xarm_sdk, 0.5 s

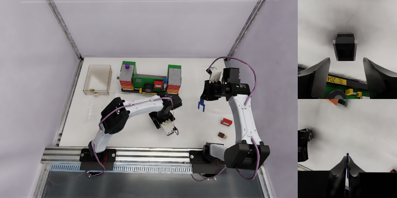R 274 -264 214, 52 37 -77, 32 -92 -22, 3. L 222 -30 57, 0 1 -100, -51 86 1, 63. Camera -173 12 956, 50 1 -87, 2 -100 -1
right.set_servo_cartesian([273.7, -263.9, 214.2, -163.8, -36.7, 9.2])
right.set_gripper_position(33)
left.set_servo_cartesian([221.9, -30.0, 56.8, 179.4, 0.4, -149.5])
left.set_gripper_position(601)

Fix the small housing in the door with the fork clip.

right.set_gripper_position(0)
left.set_servo_cartesian([222.9, -32.7, 41.4, 180.2, 0.4, -149.5])
left.set_gripper_position(593)
